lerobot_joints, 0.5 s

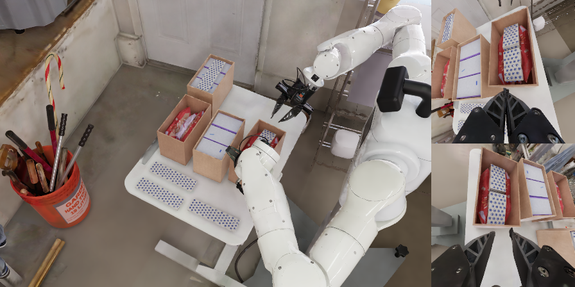R joints -25 -11 17 -140 28 49 36, 333 -107 169, 37 41 -84, 93 -9 36, 25. L joints 23 -15 -16 -130 -21 34 -48, 357 124 174, 29 -43 -86, -93 9 -36, 0. Camera 144 737 1211, 26 -51 -82, -89 -45 0
{"right_j1.pos": -25.1, "right_j2.pos": -10.7, "right_j3.pos": 17.3, "right_j4.pos": -140.2, "right_j5.pos": 27.7, "right_j6.pos": 48.6, "right_j7.pos": 35.9, "right_grip.pos": 30, "left_j1.pos": 23.0, "left_j2.pos": -15.3, "left_j3.pos": -16.2, "left_j4.pos": -129.7, "left_j5.pos": -21.0, "left_j6.pos": 34.4, "left_j7.pos": -48.2, "left_grip.pos": 0}

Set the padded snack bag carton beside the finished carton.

{"right_j1.pos": -30.4, "right_j2.pos": -15.4, "right_j3.pos": 12.8, "right_j4.pos": -137.9, "right_j5.pos": 24.4, "right_j6.pos": 48.3, "right_j7.pos": 28.9, "right_grip.pos": 0, "left_j1.pos": 27.8, "left_j2.pos": -18.5, "left_j3.pos": -12.4, "left_j4.pos": -128.5, "left_j5.pos": -17.7, "left_j6.pos": 34.3, "left_j7.pos": -42.0, "left_grip.pos": 0}
